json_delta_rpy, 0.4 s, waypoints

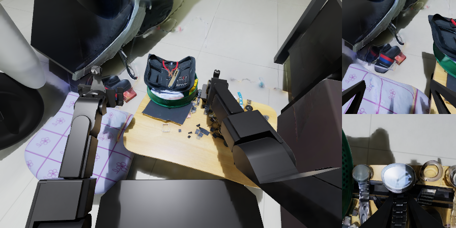R 668 -167 13, 35 -8 -93, -23 -97 0, 21. L 601 277 163, 84 10 -54, 1 -99 -16, 99. Base. Camera 218 27 626, 51 0 -86, -1 -100 0

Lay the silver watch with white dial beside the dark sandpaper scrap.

{"right": {"position": {"x": -10.9, "y": 4.1, "z": 3.5}, "rotation": {"roll": 1.2, "pitch": 2.8, "yaw": -0.5}, "grip": 0.00}, "left": {"position": {"x": 0.1, "y": -0.2, "z": 0.0}}, "base": {"forward": -0.1, "left": 0.0, "turn_left": 0.0}}
